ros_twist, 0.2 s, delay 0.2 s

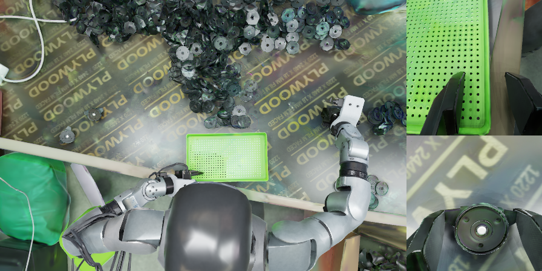R 342 -339 12, 60 -10 -79, -16 -99 1, 60. L 84 53 27, 17 -77 -61, -99 -13 -11, 39. Camera 144 13 851, 10 6 -99, 12 -99 -5

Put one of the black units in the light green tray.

right_twist: {linear: {x: 0.000, y: 0.000, z: 0.000}, angular: {x: 0.00, y: 0.00, z: 0.00}}
right_gripper: {position: 0.020}
left_twist: {linear: {x: 0.027, y: 0.096, z: 0.120}, angular: {x: -0.49, y: 0.00, z: 0.19}}
left_gripper: {position: 0.079}
